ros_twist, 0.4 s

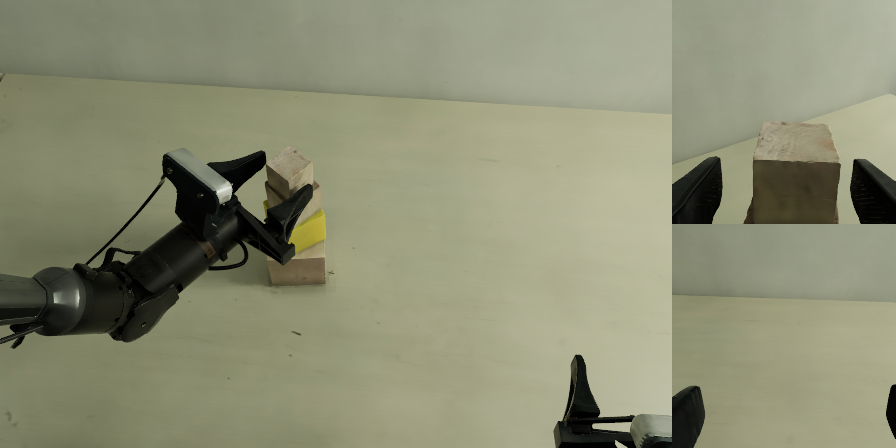R 179 -312 200, 98 -3 -22, -2 -100 8, 100. L 368 64 211, 82 -57 -6, -57 -82 0, 71. Camera -11 -45 702, 55 6 -83, 11 -99 0

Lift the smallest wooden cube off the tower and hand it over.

right_twist: {linear: {x: 0.000, y: 0.000, z: 0.000}, angular: {x: 0.00, y: 0.00, z: 0.00}}
right_gripper: {position: 0.100}
left_twist: {linear: {x: 0.006, y: -0.005, z: -0.001}, angular: {x: 0.00, y: 0.01, z: -0.01}}
left_gripper: {position: 0.014}
